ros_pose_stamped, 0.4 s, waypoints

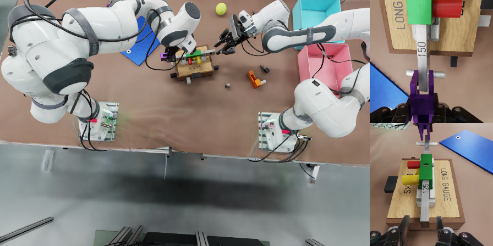R 380 -138 139, -15 69 -70, 97 23 1, 41. L 305 135 155, 5 35 -94, -96 -24 -14, 27. Camera -246 9 1035, 22 1 -98, 6 -100 0
right_pose: {position: {x: 0.3798, y: -0.1378, z: 0.1387}, orientation: {x: -0.572, y: -0.725, z: -0.243, w: 0.298}}
right_gripper: {position: 0.0408}
left_pose: {position: {x: 0.3052, y: 0.1349, z: 0.1548}, orientation: {x: -0.784, y: 0.595, z: 0.087, w: 0.155}}
left_gripper: {position: 0.0268}

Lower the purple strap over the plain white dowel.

right_pose: {position: {x: 0.3800, y: -0.1378, z: 0.1386}, orientation: {x: -0.572, y: -0.725, z: -0.242, w: 0.297}}
right_gripper: {position: 0.0401}
left_pose: {position: {x: 0.3069, y: 0.1330, z: 0.1505}, orientation: {x: -0.783, y: 0.597, z: 0.084, w: 0.154}}
left_gripper: {position: 0.0001}
